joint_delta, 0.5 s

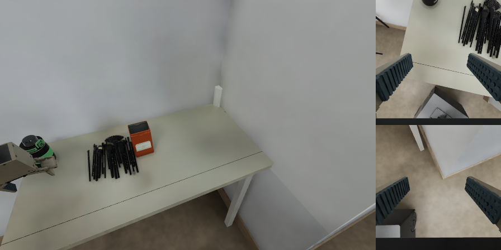R joints 117 -88 68 83 -11 -59 -154, 450 -433 -202, 41 -2 -91, -1 -100 2, 76. L joints -50 59 6 -116 -87 99 -118, 556 401 210, 34 25 -91, 58 -81 0, 75. Base. Head 0 40. Camera 298 -3 632, 76 0 -65, 1 -100 1

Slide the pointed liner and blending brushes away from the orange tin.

B516507471 E500499
